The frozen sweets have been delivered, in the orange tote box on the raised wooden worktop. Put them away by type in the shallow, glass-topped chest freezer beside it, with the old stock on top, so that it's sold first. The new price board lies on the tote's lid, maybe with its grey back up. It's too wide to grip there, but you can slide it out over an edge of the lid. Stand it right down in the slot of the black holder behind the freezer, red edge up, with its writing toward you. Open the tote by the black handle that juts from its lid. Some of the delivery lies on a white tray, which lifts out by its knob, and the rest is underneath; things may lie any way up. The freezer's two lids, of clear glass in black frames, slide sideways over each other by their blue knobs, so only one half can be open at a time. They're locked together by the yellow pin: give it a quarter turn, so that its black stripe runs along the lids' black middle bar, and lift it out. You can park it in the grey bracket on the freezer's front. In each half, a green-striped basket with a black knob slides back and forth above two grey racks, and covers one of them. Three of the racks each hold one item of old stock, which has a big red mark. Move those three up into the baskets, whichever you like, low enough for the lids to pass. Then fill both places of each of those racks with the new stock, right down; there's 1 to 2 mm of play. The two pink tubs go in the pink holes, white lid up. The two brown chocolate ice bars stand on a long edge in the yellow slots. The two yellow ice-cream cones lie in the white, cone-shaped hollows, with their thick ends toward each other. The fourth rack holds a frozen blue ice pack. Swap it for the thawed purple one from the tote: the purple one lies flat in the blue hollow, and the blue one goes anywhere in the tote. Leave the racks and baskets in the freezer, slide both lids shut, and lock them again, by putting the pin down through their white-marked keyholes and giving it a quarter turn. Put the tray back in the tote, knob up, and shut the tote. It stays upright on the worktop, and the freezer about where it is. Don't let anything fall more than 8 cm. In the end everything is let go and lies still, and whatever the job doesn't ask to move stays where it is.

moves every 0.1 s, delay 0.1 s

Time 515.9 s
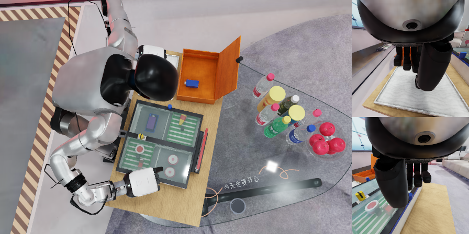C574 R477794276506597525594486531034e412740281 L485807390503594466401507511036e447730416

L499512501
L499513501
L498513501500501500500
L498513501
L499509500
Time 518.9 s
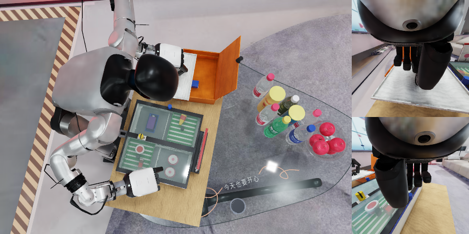C574 R477794276506597525594486531035e412740281 L506794383504594465402510516015e457727418

L537496503501498499490e512505499
L546493502500498499490e517505499
L539491501500498497490
L536490504500498498490
L533491506500497499490
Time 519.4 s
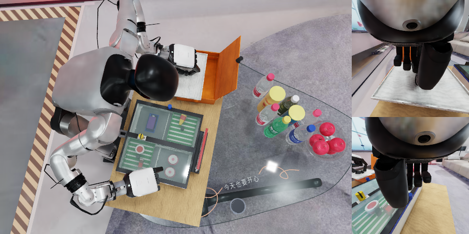C574 R477794276506597525594486531035e412740281 L517795384500594466401505514015e463730418

L535489506500497498490
L532489505500498497490
L528489504500499497490
L525489502500499496490
L521491500499499495490
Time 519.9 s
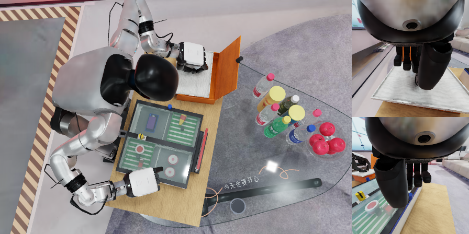C574 R477794276506597525594486531035e412740281 L525795387498594467401501511015e468730417

L517494500500500495490
L514498499500500496490
L514498499500500495490
L513498499500500495490
L514496499500500494490
